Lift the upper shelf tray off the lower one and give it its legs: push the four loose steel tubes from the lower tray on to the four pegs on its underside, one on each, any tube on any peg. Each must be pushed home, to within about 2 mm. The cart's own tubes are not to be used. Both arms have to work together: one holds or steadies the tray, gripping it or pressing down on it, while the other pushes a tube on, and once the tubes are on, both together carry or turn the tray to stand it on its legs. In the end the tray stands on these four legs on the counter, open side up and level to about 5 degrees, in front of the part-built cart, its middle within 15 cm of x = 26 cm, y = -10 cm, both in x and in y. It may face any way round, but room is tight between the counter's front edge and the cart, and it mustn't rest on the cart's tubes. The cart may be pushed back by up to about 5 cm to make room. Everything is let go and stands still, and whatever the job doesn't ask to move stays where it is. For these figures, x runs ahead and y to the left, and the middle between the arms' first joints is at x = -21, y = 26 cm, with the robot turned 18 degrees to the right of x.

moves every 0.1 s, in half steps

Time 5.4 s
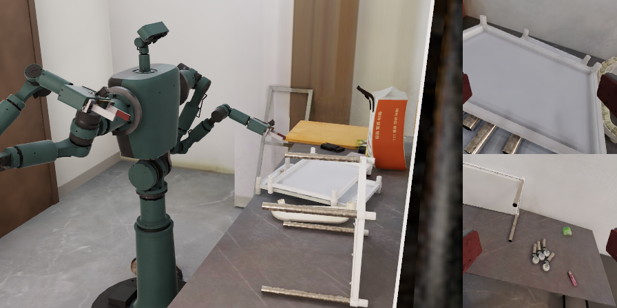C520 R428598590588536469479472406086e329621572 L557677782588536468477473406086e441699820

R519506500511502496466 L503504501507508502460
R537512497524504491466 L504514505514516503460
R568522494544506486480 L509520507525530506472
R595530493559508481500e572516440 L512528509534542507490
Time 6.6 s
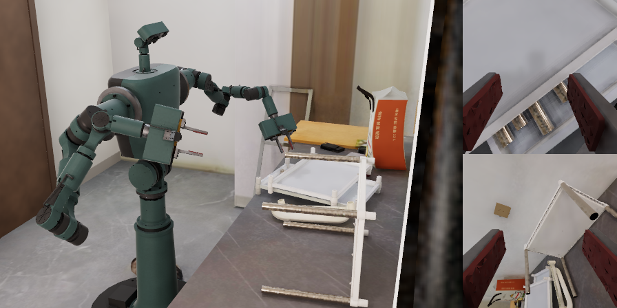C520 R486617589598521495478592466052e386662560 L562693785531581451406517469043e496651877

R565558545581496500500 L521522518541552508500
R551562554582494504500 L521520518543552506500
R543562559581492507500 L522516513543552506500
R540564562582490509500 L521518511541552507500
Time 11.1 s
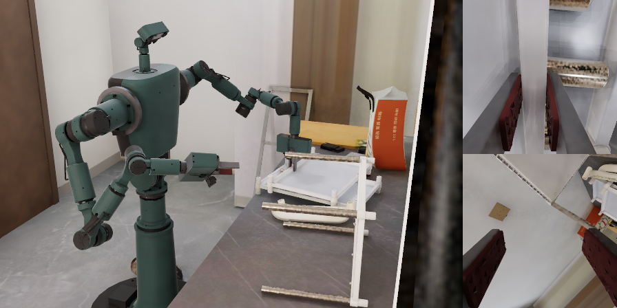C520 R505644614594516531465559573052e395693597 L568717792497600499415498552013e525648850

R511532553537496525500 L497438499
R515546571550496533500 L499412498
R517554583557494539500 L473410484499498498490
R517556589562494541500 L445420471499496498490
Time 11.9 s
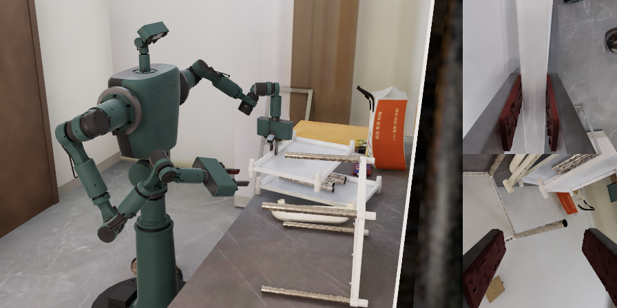C520 R512667649576527560453460578052e405698621 L544695781499600501412498548013e528646847

R518556591562492543500 L401494451500498500490
R519556593565492545500 L401492451500498500490
R518556591565494545500 L409492454499496498490e500560430
R516556592564494543500 L415494459e492570418
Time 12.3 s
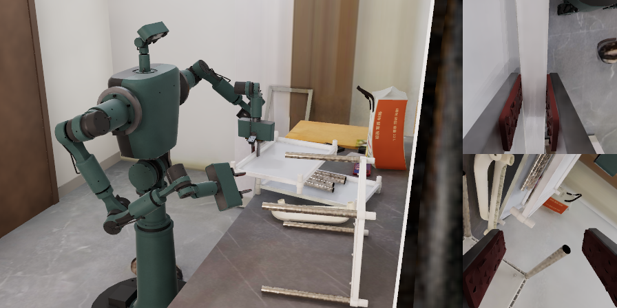C520 R516679668565518574471416545052e406698636 L524693772500600501411499545013e528655836

R516550586559494540500 L429496464498498501490
R516546579556494537500 L444496469
R512538564545496530500 L465496481e484544444
R510530550537498525500 L481498488e477550449
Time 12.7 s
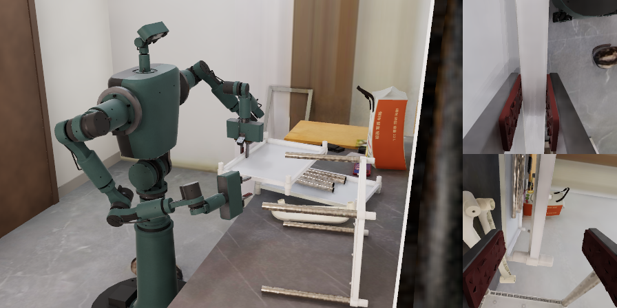C520 R519688683559504581494401510052e406697646 L514692766499600500411499545013e526663824

R505520532523498515500 L489500493
R503512520514498510500
R503504508506500504500 Le491516486
Le489516487
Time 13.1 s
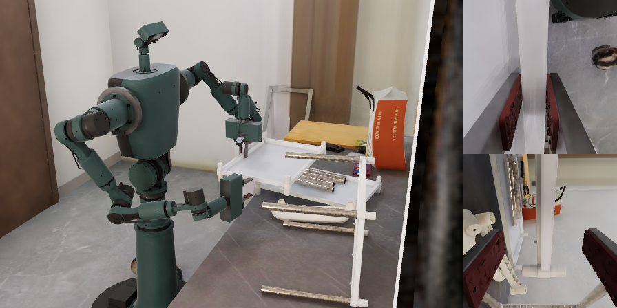C520 R519691687558501581500400501052e406696649 L513692766499600500410499545013e524667820

hold
hold
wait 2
R506504511
R514508521
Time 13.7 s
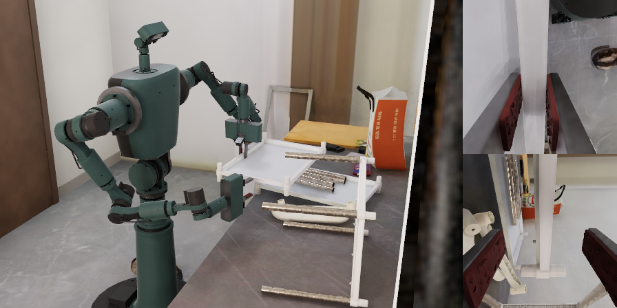C520 R520691688559500581500400500052e407696650 L513692766499600500411499545013e524668820

R524514536
R532516546
R534512552
R535508551
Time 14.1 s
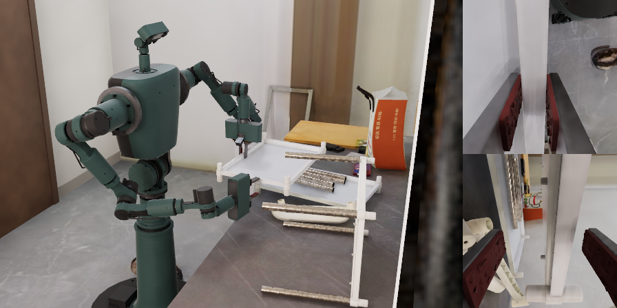C520 R527694697559500581500400500052e411694653 L513692766499600500411499545013e524668820

R532502546
R528500541
R521498529500500500487
R512498517500500500487
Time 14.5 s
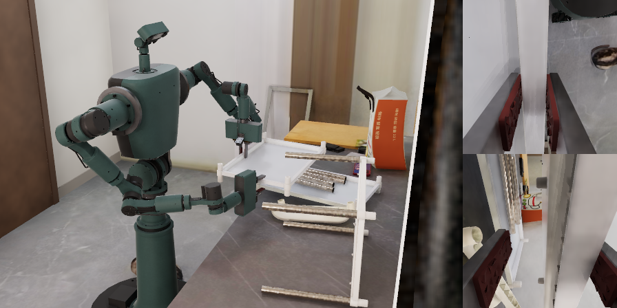C520 R532694704559500581500400500042e416692655 L513692766499600501410499544014e524668820

R505500507500500500460
R501500502500500500461
R500502500500500500476
R500502500500500500479
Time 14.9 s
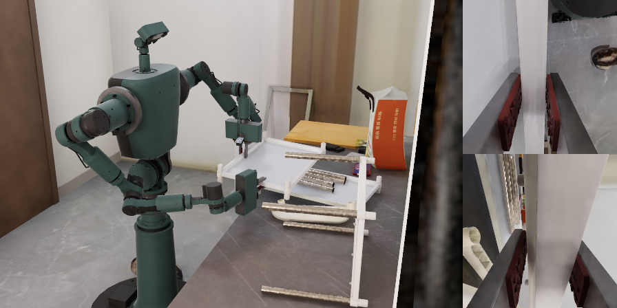C520 R533694705559500581500400500022e416691656 L513692766499600501410499544014e524668820

R500500500500500500479
R501500502499500498479
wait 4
L500500500500498500523
L500500500500498500523
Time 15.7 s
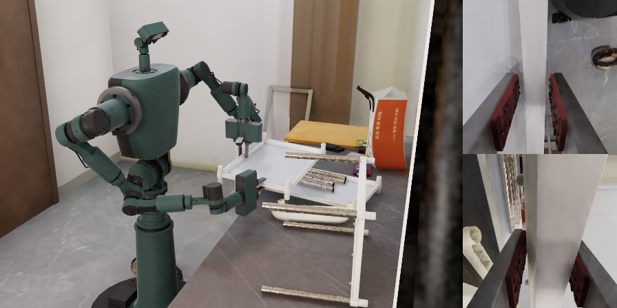C520 R532695705559501581499400502022e416692656 L513692766499600500410499544027e524668820

L500500500500500500516
hold
hold
hold
L501486502
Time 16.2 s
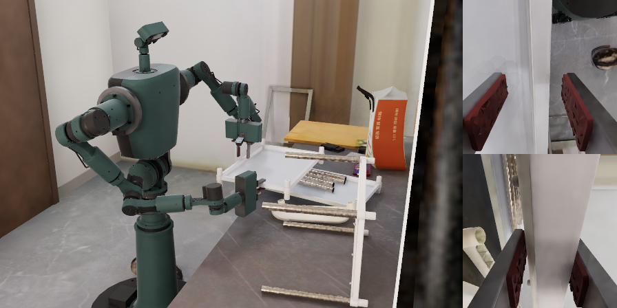C520 R532696705559501581500400501021e416692656 L513692766499600500411499545036e524668819

L500470500
L502444499
L503422501502498499500e534450460
R484500485 L528428507506478500500e537436480
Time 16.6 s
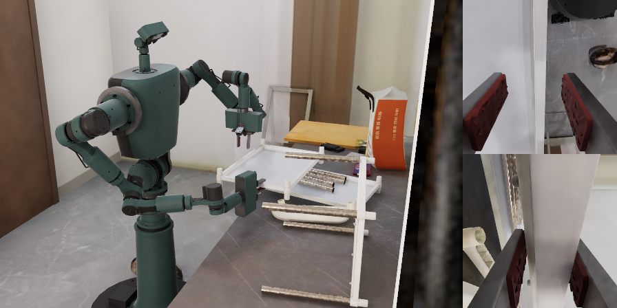C520 R532695704559501581500400501021e415692655 L514680766499600501409499541036e529660814

R468500471499502503490 L549442512509462501500
R445500448 L561470516511454502500
R423502428498504501490 L563496515514450503500
R407502414498506501490 L562508518514448503500e512468532
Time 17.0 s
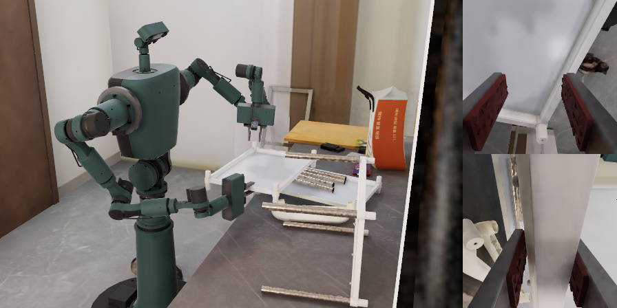C520 R519695693560502580501400502021e403695653 L526675769495599509400494508036e533652816

R401502408496506501490 L563510520514450503500e512466532
R400502406496506501490 L564510519514450503500
R400502406496506501490 L564510517514448503500
R400502406496506501490 L564512517513448502500
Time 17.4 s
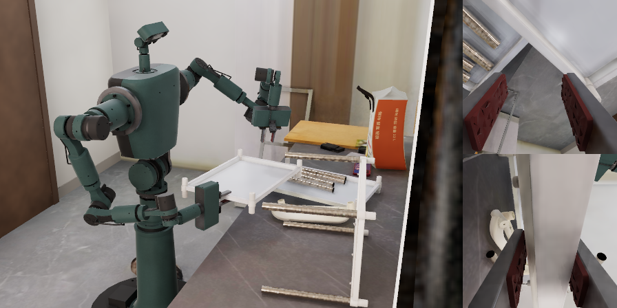C520 R497695673564504577502400504021e385698649 L540677772487598516405493470036e535647820

R399502409498506501490 L562512518513450502500
R398502407497506503490 L561512516514450503500
R400500406497506503490 L563512515514448503500
R402504406498506501490 L563528515514450503500
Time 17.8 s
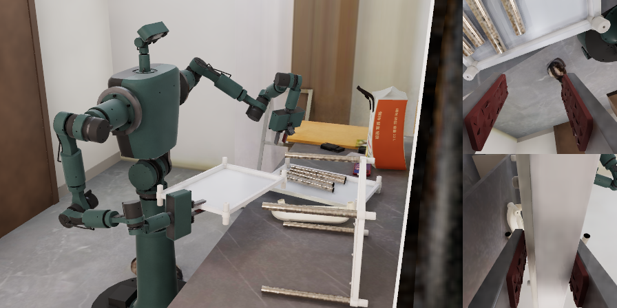C520 R476694653567506574503400506021e368697641 L554681776478596520424496436036e536644819

R406508404498504501490 L561544516512450504500
R413516400498504501490e435484443 L543568512509464501500
R420524397e443484438 L526588508506478500500
R432530401 L510592505503490501500
